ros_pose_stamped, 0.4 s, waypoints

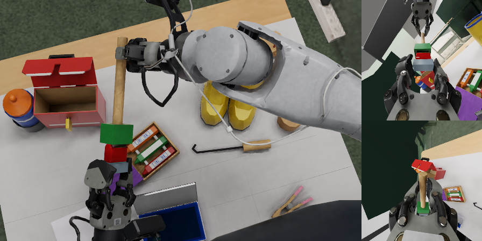R 541 45 289, 49 64 -59, 1 -68 -73, 18. L 367 113 221, 89 -33 32, 1 -68 -74, 48. Camera 193 38 1048, 26 -7 -96, -28 -96 0
right_pose: {position: {x: 0.5415, y: 0.0453, z: 0.2890}, orientation: {x: -0.887, y: 0.097, z: -0.233, w: 0.386}}
right_gripper: {position: 0.0180}
left_pose: {position: {x: 0.3671, y: 0.1134, z: 0.2208}, orientation: {x: -0.475, y: 0.341, z: -0.782, w: 0.215}}
left_gripper: {position: 0.0482}

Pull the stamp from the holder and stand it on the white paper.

right_pose: {position: {x: 0.5533, y: 0.0402, z: 0.2932}, orientation: {x: -0.887, y: 0.099, z: -0.238, w: 0.384}}
right_gripper: {position: 0.0000}
left_pose: {position: {x: 0.3606, y: 0.1169, z: 0.2195}, orientation: {x: -0.475, y: 0.340, z: -0.783, w: 0.215}}
left_gripper: {position: 0.0045}
